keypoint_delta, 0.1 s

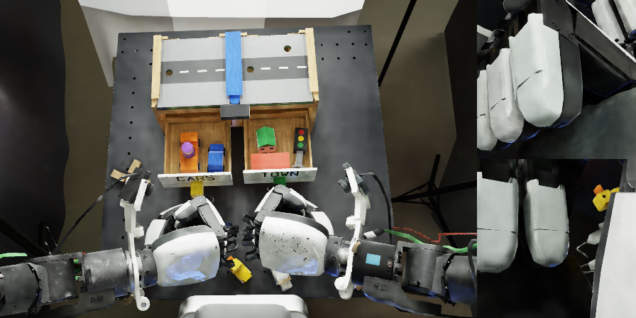R 30 768 213, -17 93 34, 99 15 8, 8, tips 40 88 65, 41 55 70, 22 74 4, 36 74 -10, 49 73 -28. L -98 770 206, 8 79 61, 100 -7 -4, 7, tips 25 -87 80, 24 -51 82, 23 -73 23, 39 -70 12, 57 -68 2. Camera 839, -4 94 35, 100 5 0

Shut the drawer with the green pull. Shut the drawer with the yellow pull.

R500501503503501499494500498t500500500i500500500 L500501504494499500503498500t500500500i500500500
